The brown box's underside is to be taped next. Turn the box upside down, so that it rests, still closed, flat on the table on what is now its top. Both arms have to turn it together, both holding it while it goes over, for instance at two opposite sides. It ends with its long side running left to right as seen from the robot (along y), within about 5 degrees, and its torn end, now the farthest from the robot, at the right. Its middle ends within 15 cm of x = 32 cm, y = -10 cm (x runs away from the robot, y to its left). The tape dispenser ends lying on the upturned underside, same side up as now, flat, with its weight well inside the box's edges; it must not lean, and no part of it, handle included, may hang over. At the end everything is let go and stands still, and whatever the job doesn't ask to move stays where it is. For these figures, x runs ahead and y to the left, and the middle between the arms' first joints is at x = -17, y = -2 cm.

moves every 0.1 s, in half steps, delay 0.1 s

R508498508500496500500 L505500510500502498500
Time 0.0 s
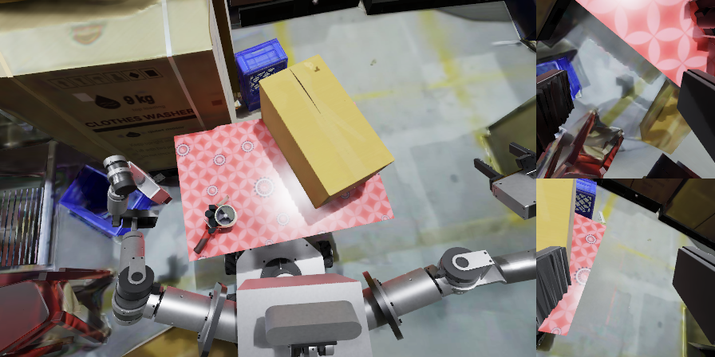C573 R637643307494562578586464536072e688647259 L395725302498600497577500436072e371708277

R513490519500490502500 L511496523500504494500
R513488523500488504500 L512494527502504494500e470470500
R513488521500490504500e474526567 L510494527502504494500e462464496
R509492519502488504500e470524564 L507496522500502496500
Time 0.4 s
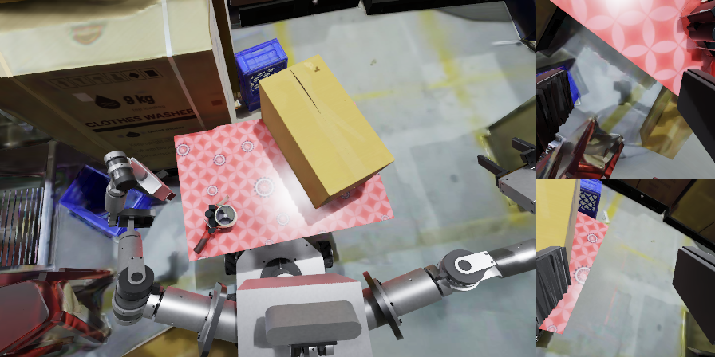C573 R640643310489564576583464542072e686651267 L398725306502600498575497434072e369706277

R509502521498488504500 L513496523500504494500
R507498518500488504500 L517496523502506492500e490482503
R507498518500488504500 L517496525502504492500e488482503
R507498518500488504500 L513494523500504494500
